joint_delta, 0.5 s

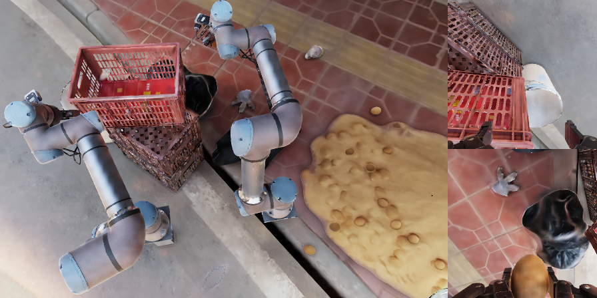R joints 94 -76 73 -114 -89 -18, 694 -119 609, 45 4 -89, -35 93 -13, 45. L joints 109 -114 105 -110 -99 18, 376 524 641, 52 1 -86, 1 100 1, 88. Camera -346 24 1650, 42 -8 -90, -18 -98 0

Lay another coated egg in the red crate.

R643463451545500423460
